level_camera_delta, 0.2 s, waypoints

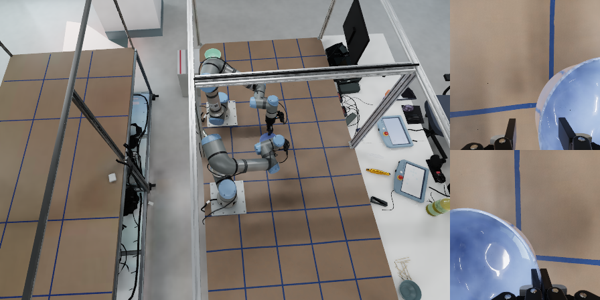R 320 1914 951, -2 97 25, 7 25 -96, 3. L 313 1899 1097, 1 97 -26, 8 -26 -96, 44. Camera 2051, -1 89 45, 100 1 0

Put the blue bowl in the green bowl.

R500500500500500500497 L500507498500500501459
